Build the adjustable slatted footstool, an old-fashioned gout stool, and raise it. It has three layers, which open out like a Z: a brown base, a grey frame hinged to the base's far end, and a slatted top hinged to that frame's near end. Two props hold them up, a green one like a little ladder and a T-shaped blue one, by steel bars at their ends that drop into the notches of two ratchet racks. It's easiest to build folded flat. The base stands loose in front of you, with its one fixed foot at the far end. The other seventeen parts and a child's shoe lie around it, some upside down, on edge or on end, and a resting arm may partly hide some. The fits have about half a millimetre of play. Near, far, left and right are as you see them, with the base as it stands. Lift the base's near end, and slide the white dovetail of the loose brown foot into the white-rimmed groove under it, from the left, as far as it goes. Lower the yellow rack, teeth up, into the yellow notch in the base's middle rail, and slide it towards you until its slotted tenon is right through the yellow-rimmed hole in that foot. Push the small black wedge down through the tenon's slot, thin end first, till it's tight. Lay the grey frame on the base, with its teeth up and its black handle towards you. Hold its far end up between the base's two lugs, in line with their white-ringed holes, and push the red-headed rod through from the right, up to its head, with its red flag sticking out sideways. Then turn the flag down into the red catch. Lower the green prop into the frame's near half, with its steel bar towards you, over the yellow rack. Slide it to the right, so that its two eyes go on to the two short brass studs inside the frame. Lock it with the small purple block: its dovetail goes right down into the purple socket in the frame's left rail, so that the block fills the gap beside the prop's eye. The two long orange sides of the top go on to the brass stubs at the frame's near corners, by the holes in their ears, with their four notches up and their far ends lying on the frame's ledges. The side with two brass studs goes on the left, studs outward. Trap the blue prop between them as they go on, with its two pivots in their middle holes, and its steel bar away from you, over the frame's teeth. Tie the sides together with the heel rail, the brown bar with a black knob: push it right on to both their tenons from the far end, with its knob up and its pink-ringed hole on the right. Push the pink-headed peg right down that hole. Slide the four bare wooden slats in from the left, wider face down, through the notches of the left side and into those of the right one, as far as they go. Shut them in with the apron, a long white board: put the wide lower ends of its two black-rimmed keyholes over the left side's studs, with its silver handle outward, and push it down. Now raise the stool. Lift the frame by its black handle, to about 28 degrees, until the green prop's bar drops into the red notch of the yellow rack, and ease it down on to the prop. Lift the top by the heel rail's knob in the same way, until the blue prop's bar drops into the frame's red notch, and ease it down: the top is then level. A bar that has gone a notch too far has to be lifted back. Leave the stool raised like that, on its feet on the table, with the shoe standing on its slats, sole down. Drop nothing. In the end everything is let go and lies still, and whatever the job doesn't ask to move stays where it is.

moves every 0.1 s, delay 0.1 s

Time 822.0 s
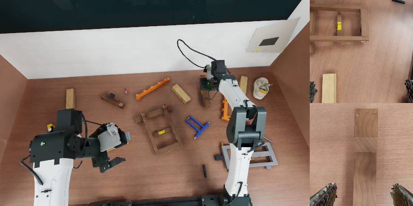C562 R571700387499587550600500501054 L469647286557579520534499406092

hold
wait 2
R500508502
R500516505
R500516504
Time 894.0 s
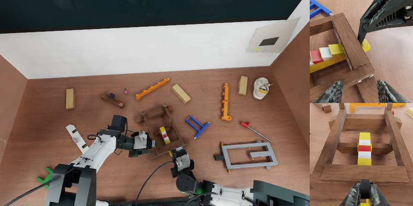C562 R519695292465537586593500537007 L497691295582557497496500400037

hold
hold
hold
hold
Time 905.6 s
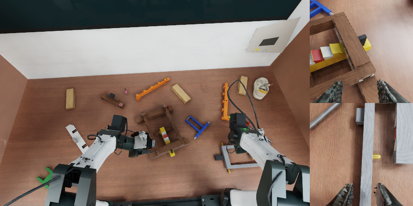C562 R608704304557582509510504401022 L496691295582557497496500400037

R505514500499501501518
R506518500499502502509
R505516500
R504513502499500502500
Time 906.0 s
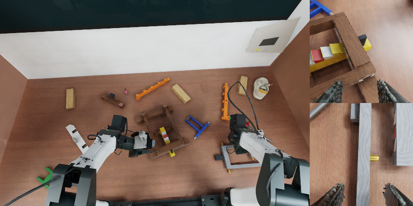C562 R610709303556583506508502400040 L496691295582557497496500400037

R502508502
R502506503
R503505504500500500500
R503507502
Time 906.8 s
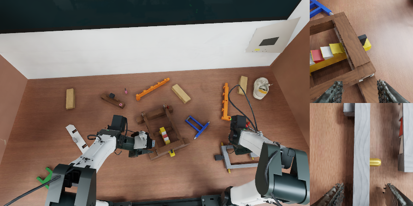C562 R611714303554584503506499400040 L496691295582557497496500400037

R500500503
R500500503
R500500503
R500500503
R500500502
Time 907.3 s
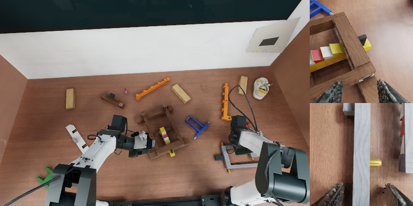C562 R611714303554584503507500400040 L496691295582557497496500400037

hold
hold
hold
hold
R500500500500500500460
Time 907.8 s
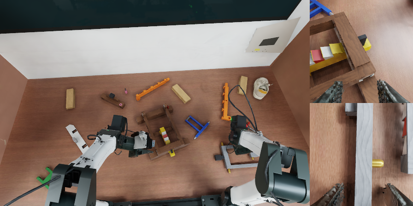C562 R611715303554584504507500400040 L496691295582557497496500400037

R500500500500500500460
R500500500500500500485
R500500500499501500487
R500500500499500500487
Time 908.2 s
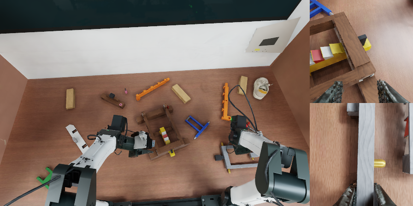C562 R611715304554584504507500400014 L496691295582557497496500400037

R500499500500500500487
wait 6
R499484501 L484483500491494498500
R498468502 L467465500483487497500
R482457512508497506490 L460449512478479493500
R469448530519495510490 L462439526481476491500
R452447540526493515490 L470442528476475489500
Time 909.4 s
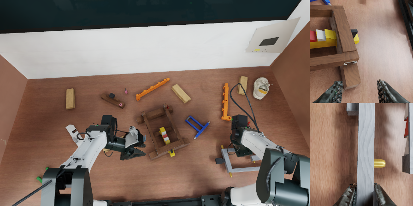C562 R606707301548588502510497401014 L485681293584553494514468406037

R441451540527493519490 L475448529471473489500
R436453538527492522490 L482458530466473488500
R434452537527493524490 L485463530462473488500
R432450535527492526490 L490468532459475487500
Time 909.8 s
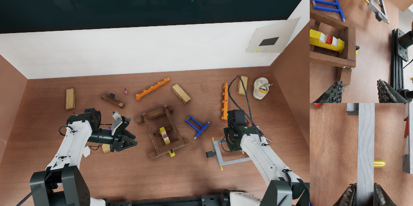C562 R588695309528592525518521404014 L479667300590544501531437429037

R430449534526492527490 L493470533457475486500
R429448533526492527490 L499476535455476485500
R428446534526492527490 L503478535453477485500
R428443532526492528490 L510484537450479484500
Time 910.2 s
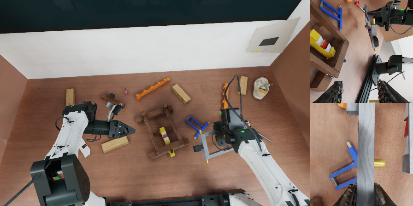C562 R567685317503588546519545413014 L478661310594533505534410471037

R428440530525491529490 L517488539449480483500
R428439528524491529490 L531498539449483483500
R428437526524490529490 L541504536445486482500
R428436524524490529490 L548510521450490485500
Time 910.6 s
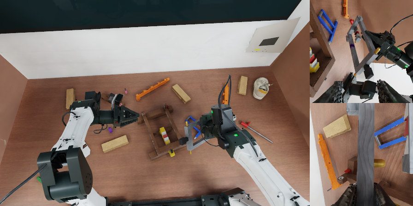C562 R546673326477573564513568428014 L484661325596524513523403503037

R428436522523489529490 L554511512456493489500
R429440519520489529490 L543506502463496492500
R430446518518488528490 L527499495468497494500
R431447518518488528490 L509496495475496497500
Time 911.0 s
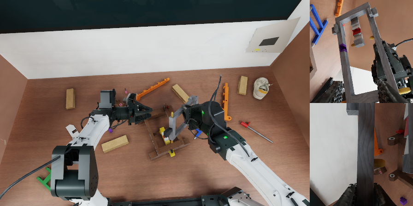C562 R524658335453546576499585448014 L498666328598517509514405529037

R432444517518488527490 L500493499486496499500
R453456509511491520490 L498491501495497500500
R474466502506494513490 L498490501
R489469499505497509490 L497490501
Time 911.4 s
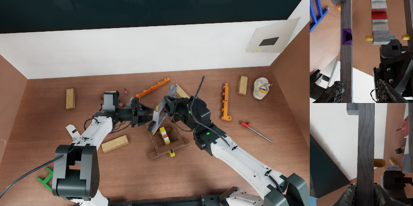C562 R509652339440529575488589456014 L498666328598517509512410542037

R491468499506497508490 L498492501
R491469499506497507490 L499496501
R491470499506497507490
R492473499505498505490
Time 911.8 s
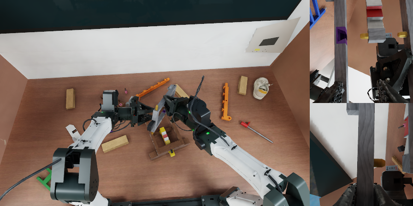C562 R508649339439525575485590458014 L498664328598518510512409541037

R495481498503498504490
R498488498502499502490
R500493498
R501493499
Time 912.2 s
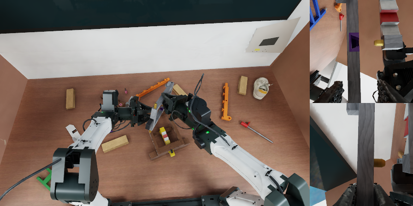C562 R506646339437522575483590459014 L498664328598518511512409541037

R501493499
R501494499
R501495499
R501498500
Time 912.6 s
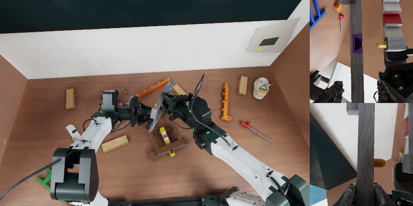C562 R506645339437521575483590460014 L498664328598518511512409541037

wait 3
L506501501500501501500
L511502501500502502500
L513503503
L512502503
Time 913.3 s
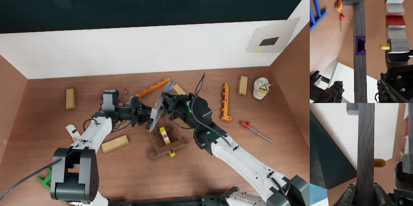C562 R507644339437521575483590460014 L500665328598519510513409540037

L511503504499501502500
L509504504498501502500
L511504505
L511504506499501502500
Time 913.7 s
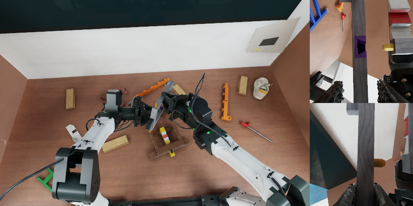C562 R507644339437521575483590460014 L502665327598520509515409538037

L512505507
L510505507
L507505507497501501500
L504506507496500501500
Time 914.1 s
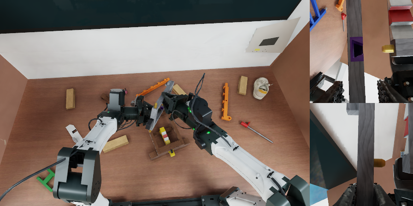C562 R506644339437521575483590460014 L505665327597521508516409537037

L504506507497500501500
L504507506
L504507506
L503506504
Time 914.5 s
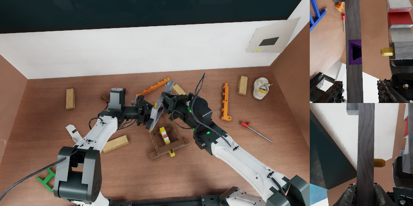C562 R506644339437521575483590460014 L505665329597522508517409538037

L501504502
hold
hold
hold
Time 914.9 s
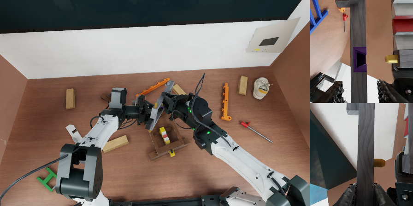C562 R506644339437521575483590460014 L505666329597522508517410539037

hold
L501501499
L503501499500501500500
L502501499
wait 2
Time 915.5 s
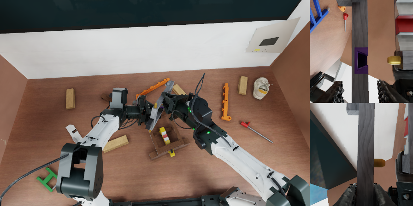C562 R506644339437521575483590460014 L506666329597522507518410540037

hold
hold
L500499500501500500463
L500499500501500500463
L500500500500500500487
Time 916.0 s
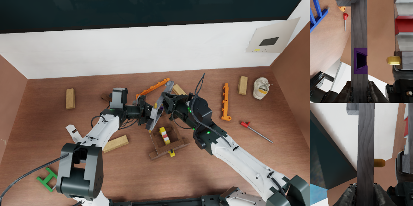C562 R506644339437521575483590460014 L506666329597522507517410540014

L500500500500500500487
L500500500500500500487
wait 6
R500500500500500500516
R500500500500500500516
R500500500500500500513
R500505499 L500497498
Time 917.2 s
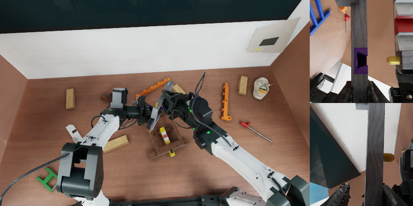C562 R506643339437520575482590461029 L506667329597523508518411541014

R500505499 L500496498
R500505499 L500497498
R500505499 L500497498
R500505499 L500497498
R500505499 L500497498
R500504499 L500497498
R500504499 L500497498
R500504499 L500497499
R500504499 L500497499
R500504499 L500498499
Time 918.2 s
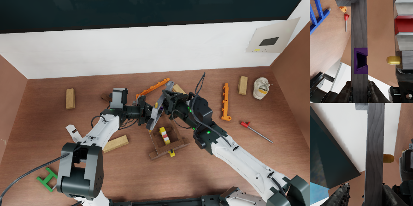C562 R506643339437520575482590461029 L506667329597523507518410541014

R500504499
R500504499
R500504499
R500504499
R500503499
hold
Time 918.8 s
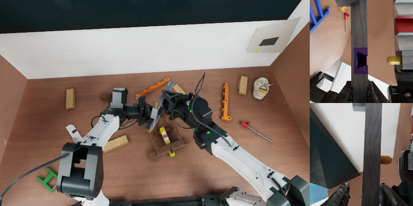C562 R506644339437520575482590461029 L506667329597522507518410541014

hold
hold
R508498490
R517495480
R526493474500501500500
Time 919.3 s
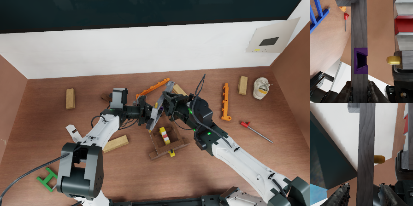C562 R508645335437522574483590459029 L506667329597522507518410541014

R530491475500502500500
R545506485494507497500 L498505497505497514490
R556520493488512495500 L496510493509494528490
R563528497485515493500 L495510496518493540490
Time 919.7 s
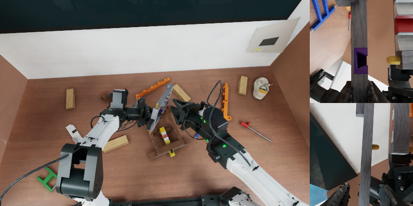C562 R522646328443530576483587453029 L505671324594533506526417548014

R564529498484515493500 L494506503526493545490
R565528498484515493500 L490509506526492548490
R565528498485515493500 L486516507523489550490
R564527498486514492500 L482519507520487551490
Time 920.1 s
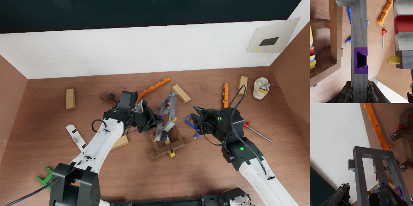C562 R545659326462552576479575438029 L507673319571568517561428533014

R564525498486513492500 L479518508520485552490
R564525499485513491500 L476513509521484552490
R564523501485512491500 L474509511522484551490
R565522503486512490500 L473505512523482549490
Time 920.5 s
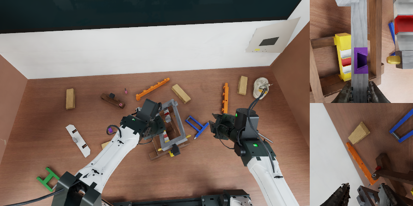C562 R567671323480571567472562427029 L505681314529591530589463527014

R567521503486512490500 L473505514523482548490
R568522503485513489500 L476516516519483536490
R571523502484514488500 L478526518515485525490
R574524501484514487500 L480525517511488516490
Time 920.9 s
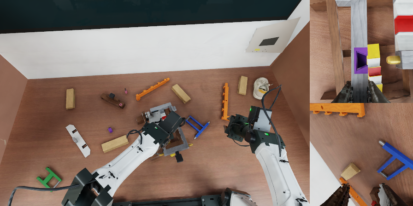C562 R586681322494584554463549421029 L503685314495590544595490530014

R577526499482515487500 L482527510506491513490
R578527497481515486500 L486521506504493510490
R579527496481515486500 L488514505504494509490
R580527494480516486500 L489509505504495508490
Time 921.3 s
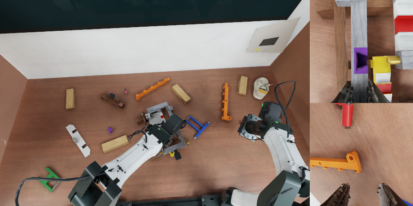C562 R608691321510593536454536419029 L501690315490589545594494533014

R581528492479516486500 L490508505504495507490
R581529491479516486500 L490508505504495507490
R581529489478517486500 L490509505503495507490
R559518491484512489500 L490507504503495507490
